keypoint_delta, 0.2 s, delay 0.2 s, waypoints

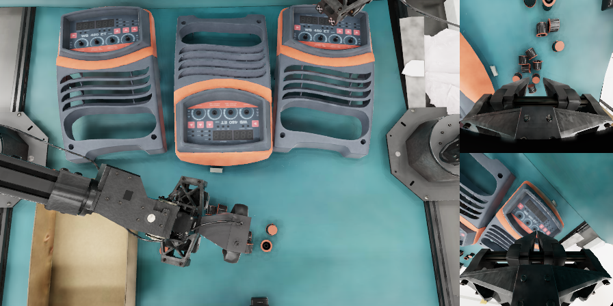R 225 536 388, -2 100 5, 75 -1 66, 0. L -64 646 -8, 12 99 -3, -20 0 -98, 31. Camera 675, 1 98 20, 100 -1 0

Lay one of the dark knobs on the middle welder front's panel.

R499492500494499504494499504 L501512500497500496499500504
